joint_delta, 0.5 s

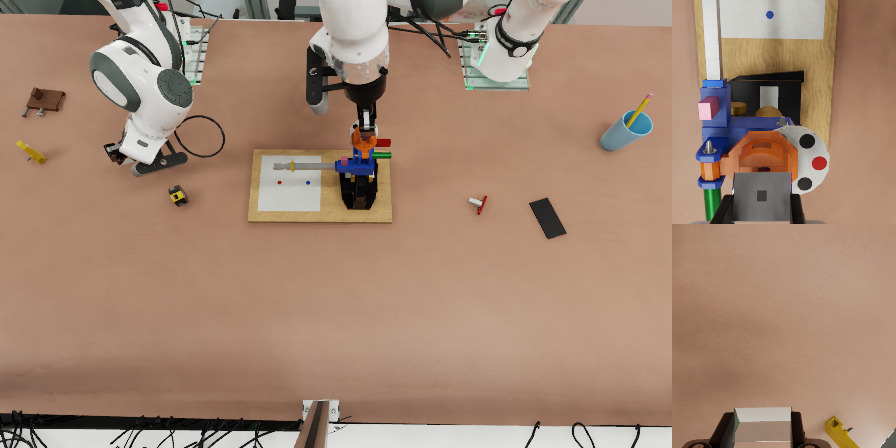R joints 7 7 15 -145 -49 121 24, 392 -509 117, 2 -66 -75, 58 -60 55, 38. L joints 72 -37 -104 -96 -29 98 61, 406 89 300, -3 15 -99, -100 -1 3, 38. Camera 840 27 936, -32 0 -95, -1 100 0

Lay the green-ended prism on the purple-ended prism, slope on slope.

R509501501528511452664463 L501500499500503500497462
